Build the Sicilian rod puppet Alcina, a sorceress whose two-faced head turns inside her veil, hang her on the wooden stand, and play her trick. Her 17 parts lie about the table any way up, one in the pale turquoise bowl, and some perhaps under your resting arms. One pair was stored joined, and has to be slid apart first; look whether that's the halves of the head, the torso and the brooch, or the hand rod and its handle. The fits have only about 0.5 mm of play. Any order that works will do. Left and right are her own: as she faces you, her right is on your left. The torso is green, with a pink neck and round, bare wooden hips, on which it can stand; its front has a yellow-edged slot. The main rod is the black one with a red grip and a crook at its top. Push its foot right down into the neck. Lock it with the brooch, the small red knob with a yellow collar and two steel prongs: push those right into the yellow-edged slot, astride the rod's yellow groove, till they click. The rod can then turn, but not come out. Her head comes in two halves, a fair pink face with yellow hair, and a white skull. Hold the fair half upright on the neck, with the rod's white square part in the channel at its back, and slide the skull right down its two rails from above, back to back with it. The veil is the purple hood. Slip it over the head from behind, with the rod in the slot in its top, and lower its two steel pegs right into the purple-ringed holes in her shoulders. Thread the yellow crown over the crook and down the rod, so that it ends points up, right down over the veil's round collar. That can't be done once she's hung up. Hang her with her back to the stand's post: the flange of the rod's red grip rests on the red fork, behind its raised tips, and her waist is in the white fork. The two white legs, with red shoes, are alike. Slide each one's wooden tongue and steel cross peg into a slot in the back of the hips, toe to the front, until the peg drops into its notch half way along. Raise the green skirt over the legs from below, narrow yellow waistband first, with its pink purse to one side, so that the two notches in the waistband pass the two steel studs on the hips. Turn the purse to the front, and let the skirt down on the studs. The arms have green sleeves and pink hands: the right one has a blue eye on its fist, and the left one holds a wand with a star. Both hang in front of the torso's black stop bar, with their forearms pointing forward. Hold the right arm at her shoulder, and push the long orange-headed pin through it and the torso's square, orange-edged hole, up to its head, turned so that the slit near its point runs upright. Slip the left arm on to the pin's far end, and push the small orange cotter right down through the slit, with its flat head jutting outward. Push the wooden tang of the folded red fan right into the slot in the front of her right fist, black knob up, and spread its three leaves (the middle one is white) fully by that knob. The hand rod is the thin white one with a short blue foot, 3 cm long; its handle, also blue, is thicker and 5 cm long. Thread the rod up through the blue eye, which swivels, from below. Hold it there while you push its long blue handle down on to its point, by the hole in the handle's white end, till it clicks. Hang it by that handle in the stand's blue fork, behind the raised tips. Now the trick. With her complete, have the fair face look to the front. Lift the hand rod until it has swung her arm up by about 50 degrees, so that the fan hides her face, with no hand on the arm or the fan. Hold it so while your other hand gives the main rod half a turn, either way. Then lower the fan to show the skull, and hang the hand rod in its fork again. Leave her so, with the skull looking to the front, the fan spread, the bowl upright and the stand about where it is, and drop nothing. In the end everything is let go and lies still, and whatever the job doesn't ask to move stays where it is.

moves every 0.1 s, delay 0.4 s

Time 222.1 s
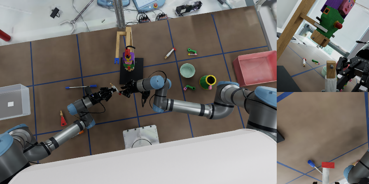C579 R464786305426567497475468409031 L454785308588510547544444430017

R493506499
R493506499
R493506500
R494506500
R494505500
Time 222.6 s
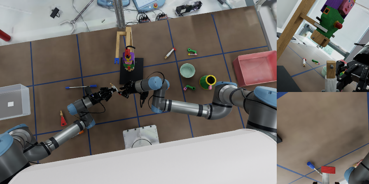C579 R462790305426567497475468409031 L454785308588510547544444430017

R495505500
R495504500
R495503500
R496503500
R496503500
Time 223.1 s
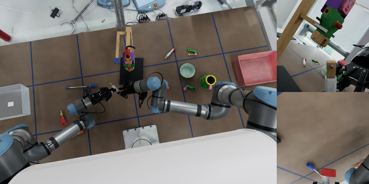C579 R460792305426567497475468409031 L454785308588510547544444430017

R496503500
R496503500
R496502500
R497502500
R497502500
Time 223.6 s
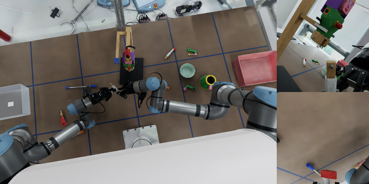C579 R458793305426567497475468409031 L454785308588510547544444430016

R497502500
R497502500
R496502500
R496502500
R497502500
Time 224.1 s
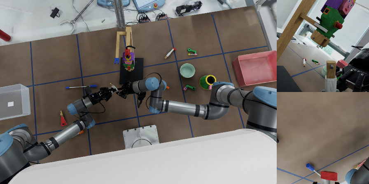C579 R457794305426567497475468409031 L454785308588510547544444430016

R498501500
hold
hold
R499500500500500500469
R500500500500500500469
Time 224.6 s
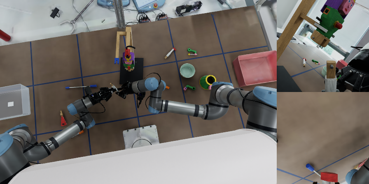C579 R457794305426567497475468409031 L454785308588510547544444430016

R500500500500500500469
hold
R500500500500500500481
R500500500500500500486
R500500500500500500487
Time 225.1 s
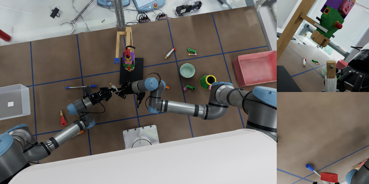C579 R456795305426567497475468409025 L454785308588510547544444430016

R500500500500500500487
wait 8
L500500500500500500516
L500500500500500500516
L500500500500500500516
L500500500500500500516
L500500500500500500515
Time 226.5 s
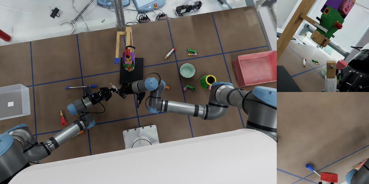C579 R456794305426567497475468409013 L454785308588510547544444430016

hold
hold
hold
hold
hold
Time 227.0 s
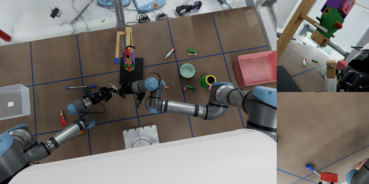C579 R456795305426567497475468409013 L454785308588510547544444430032

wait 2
L493499496
L486498492
L474497486
L464494480
L469495483
L477495488
L487497493
L493497496
L497498498
L499498499
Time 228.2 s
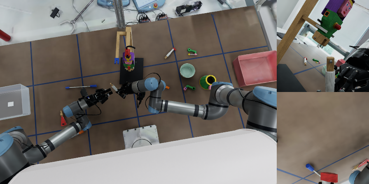C579 R456795305426567497475468409013 L447785304588510547544444430032

hold
hold
hold
hold
hold
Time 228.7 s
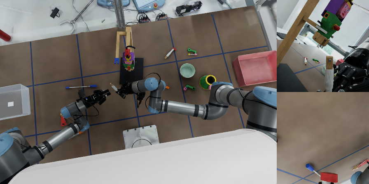C579 R456795305426567497475468409013 L444784303588510547544444430032

hold
R499507511500501498490 L505494503493496497540
R497514522500503497490 L511487505486493494540
R493519539504510494490 L518477507474487489540
R490522553508516492490 L524471508465482484540
R493520556515522493490 L528465508458477479540
R497518555521526494490 L530462508454473475526
R506516548525528497490 L530460507453471472511
R514514541528528500490 L529460506453469470510
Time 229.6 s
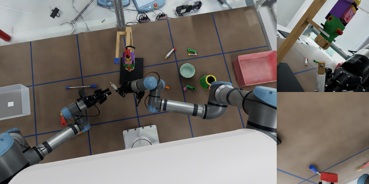C579 R455797309427568500471469409013 L446781304586511551545435439048

R522510538530528504490 L528460505454468467506
R529508536531526507490 L527461504456467466500
R529500541531525511490 L527461504458465463500
R530496548531523515490 L526462504460464462500
R521485562527518519490 L527462504463463460500
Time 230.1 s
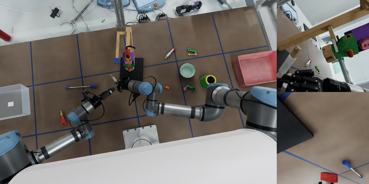C579 R454803323434569529449487415013 L454770307575517564536409483081

R512476575523513522490 L526463505466462459500
R513472571515506520490 L526464506470462457500
R519471566509500517490 L525465507473461455500
R529478546505498511490 L525466508477461454500
R536486527502498507490 L524467510479460452500
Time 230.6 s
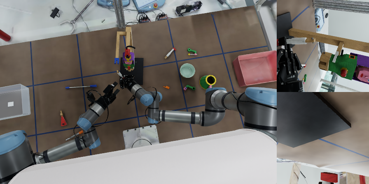C579 R462803338440544567428506431013 L463757309554526580492407536082

R538493514501499504490 L524470513483461451500
R536496505 L523472516487461450500
R526496502 L522479522491462449500
R517497501 L520484527495463448500
R510497501 L516497535498469456500
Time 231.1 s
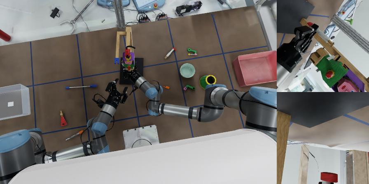C579 R468796355436527572426501433013 L471747312532530590436437544082

R506497501 L513506542500475464500
R503498501 L508508535501484476500
R502498501 L505507525501490486500
L503505515501495493500
L501503507500497497500
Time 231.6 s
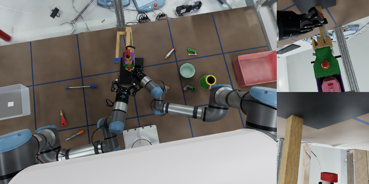C579 R475795355435526571426500433013 L477741319511528595403484516082

L501502504
L500502502
hold
hold
hold
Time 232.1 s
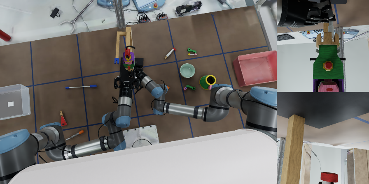C579 R476795356435526572426500433013 L478743326505526596400500505082

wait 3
L501502504
L501505510
L501508515
L501509519
L501510521
L501508517
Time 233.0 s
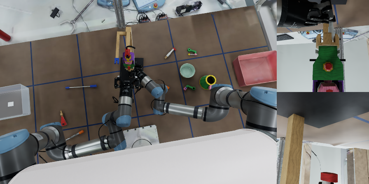C579 R476795356435526572426500433013 L478744327504527596400500504082

L501508517
L501507516
L501507516
L501507515
L501507515
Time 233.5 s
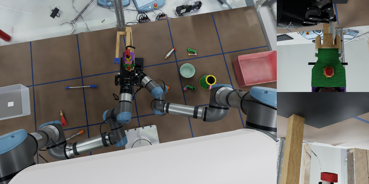C579 R476795356435526572426500433013 L479746332504527596400500504082

L501506513
L501505510
L501504509
L501503509
L501502509
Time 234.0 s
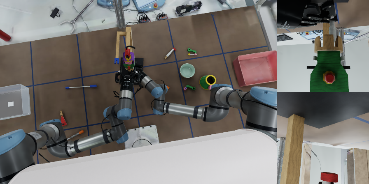C579 R476795356435526572426500433013 L479749337504527596400500504082

L501502509
L501502509
L501502508
L501502507
L500501507
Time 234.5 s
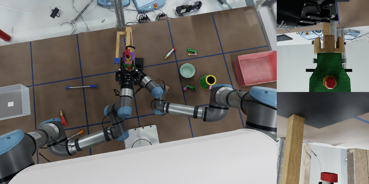C579 R476795356435526572426500433013 L479750339504527596400500504082

L500501506
L500501506
L500501505
L501501505
L501500504
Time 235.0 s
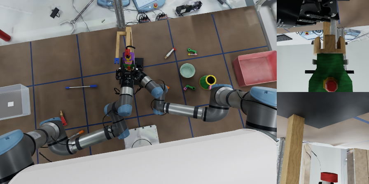C579 R476795356435526572426500433013 L479751342504527596400500504082

L501500504
L501500504
L500500504
L500501504
L500501504
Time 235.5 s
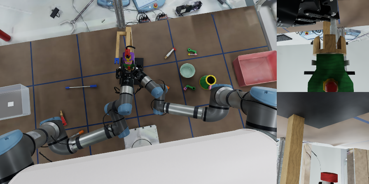C579 R476795356435526572426500433013 L479751343504527596400500504082

L500501505
L500500504
L500500504
L501500502
hold
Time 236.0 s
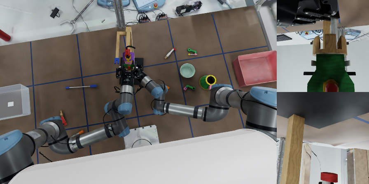C579 R476795356435526572426500433013 L479751344504527596400500504082

hold
L500499501500499500460
L500499501500499500460
L500500501500499500460
hold
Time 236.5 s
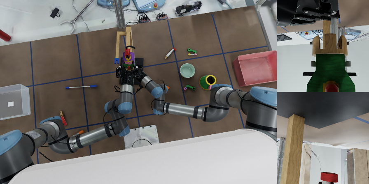C579 R476795356435526572426500433013 L479752345504527596400500504082

L500500500500500500460
L500500500500500500460
L500500500500500500460
L500500500500500500460
hold
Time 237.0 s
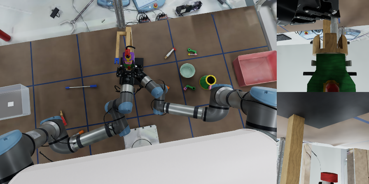C579 R476795356435526572426500433013 L479751345503527596400500504069

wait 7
R500500500500499500490
R500500500500498500490
R500500499
R501500499
R501500499
R501500498
R501500497
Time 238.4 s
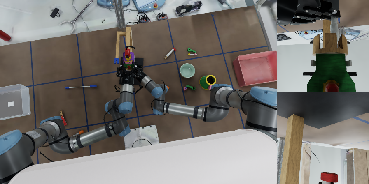C579 R476795355435526571426500433013 L479751345503527596400500503069

R500499496
R499499495
R499500495
R499500495
R499500495
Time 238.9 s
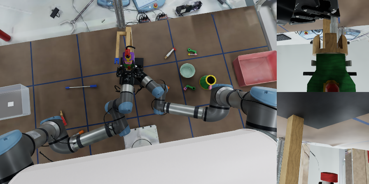C579 R476795355434526570427500431013 L479751345503527596400500503069

R499500495
R499500495
R499500495
R500500495
R500500495
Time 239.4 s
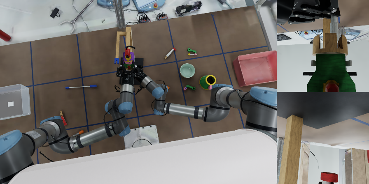C579 R476795354434526570427500431013 L479751345503527596400500503069

R500500495
R500500495
R499500495
R499500496
R499500496
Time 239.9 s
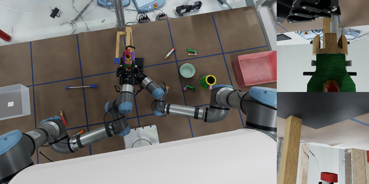C579 R476795353434526570427500431013 L480751345503527596400500503069

R499500495
R499500495
R499500495
R499500495
R499500495
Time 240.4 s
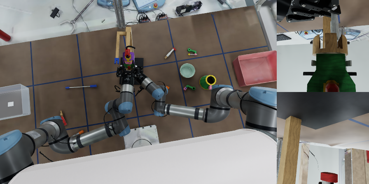C579 R476795352434526570427500431013 L480751345503527596400500503069

R500500495
R500500495
R500500495
R500500496
R500500496
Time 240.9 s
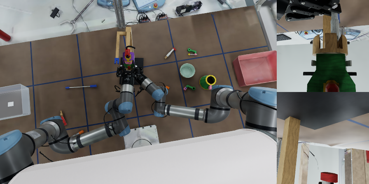C579 R476795351434526570427500432013 L480751345503527596400500503069

R499500496
R499501496
R499501496
R499501496
R500501495
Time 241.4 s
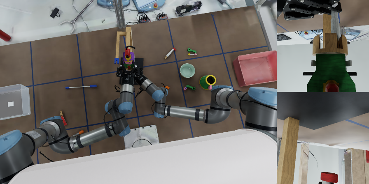C579 R476795349434526570427500432013 L480751345503527596400500503069

R500501496
R500501496
R500501496
R500501496
R500501495
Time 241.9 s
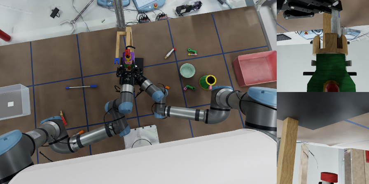C579 R476795348434526570427500432013 L479751345503527596400500503069

R500501495
R500501495
R499501495
R499501496
R499501496
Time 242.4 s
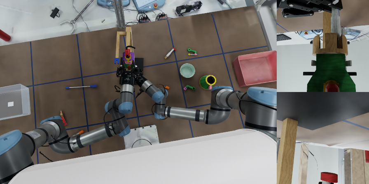C579 R476795347434526570427500432013 L479751345503527596400500503069

R500501496
R500501496
R500501496
R500501497
R500500498
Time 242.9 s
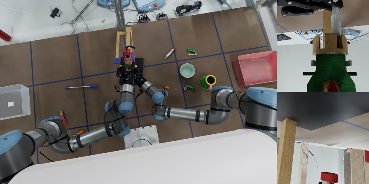C579 R476795346434526570427500432013 L479751345503527596400500503069

hold
hold
hold
hold
hold
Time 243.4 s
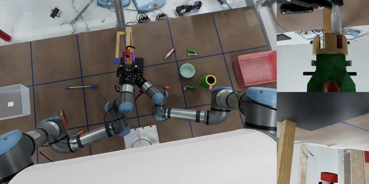C579 R476795345434526570427500432013 L479751345503527596400500503069

hold
hold
hold
R499500500500500500514
R499500500500500500514
R500500500500500500514
R500500500500500500514
R500500500500500500510
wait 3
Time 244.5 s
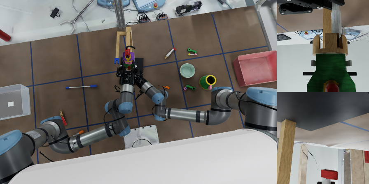C579 R476795345434526570427500432022 L479751345503527596400500503069

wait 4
R506498495
R511496489
R521493479
R529490471
R525491475
R518493481
R511496489
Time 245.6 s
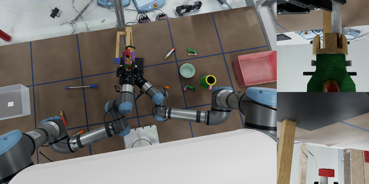C579 R477794344434526570427500432027 L479751345503527596400500503069

R506498494
R503499498
hold
hold
R498501502
